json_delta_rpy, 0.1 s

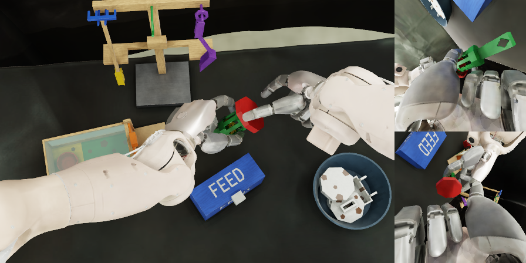R 479 -151 210, -13 69 -71, -61 51 60, 87, tips -61 -48 200, -59 -153 199, -22 -78 97, -3 -80 91, 16 -86 80. L 481 -104 146, 3 -70 -72, 99 13 -8, 41, tips -47 73 197, -46 125 198, -25 79 98, -3 80 94, 15 86 83. Camera 169 10 1055, 32 -4 -95, -12 -99 0

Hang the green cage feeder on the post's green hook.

{"right": {"position": {"x": -3.0, "y": 13.5, "z": 3.1}, "rotation": {"roll": -1.5, "pitch": -5.2, "yaw": 4.6}, "grip": 0.93}, "left": {"position": {"x": -2.5, "y": 7.4, "z": 1.3}, "rotation": {"roll": -0.5, "pitch": 2.1, "yaw": 0.6}, "grip": 0.24}}
